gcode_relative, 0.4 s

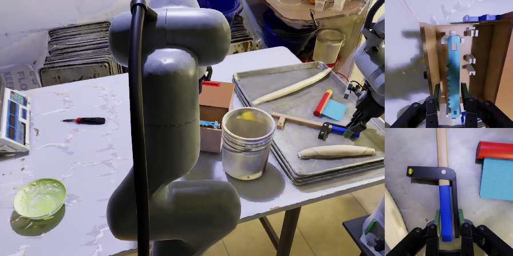R 399 -428 47, 26 32 -91, 77 -64 -1, 32. L 547 111 115, 1 0 -100, 88 -47 1, 40. Camera -482 407 966, 74 -22 -64, -29 -96 -1

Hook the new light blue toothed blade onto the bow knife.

T1 G91 G1 X0.0 Y0.0 Z0.0 A0.0 B0.0 C0.0 S0.3
T2 G91 G1 X-0.5 Y0.0 Z-0.9
